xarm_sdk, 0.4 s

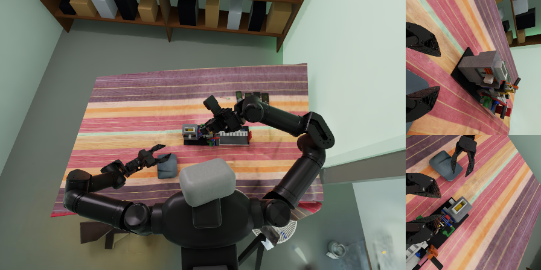R 410 -8 326, 23 46 -86, 69 -70 -19, 32. L 353 225 85, 48 -73 -49, -83 -56 1, 57. Camera 66 0 1286, 30 0 -96, -5 -100 -2
right.set_servo_cartesian([410.1, -7.9, 325.7, -167.5, -28.6, 38.4])
right.set_gripper_position(292)
left.set_servo_cartesian([352.7, 225.5, 84.8, 179.2, -60.9, -55.6])
left.set_gripper_position(525)

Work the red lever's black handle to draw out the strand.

right.set_servo_cartesian([396.2, -29.7, 325.4, -165.7, -27.8, 32.8])
right.set_gripper_position(297)
left.set_gripper_position(535)
